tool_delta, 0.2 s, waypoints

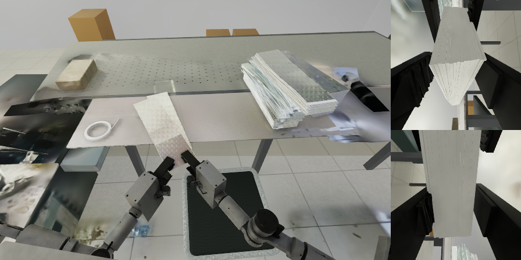R -37 527 370, -61 0 79, -1 -100 -1, 39. L -94 527 343, 48 0 88, 0 100 0, 46. Base. Head 8 46. Camera 550, -1 72 70, 100 2 0

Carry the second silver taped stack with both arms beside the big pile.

R500500500500500501461 L500502500500501500455 E500499
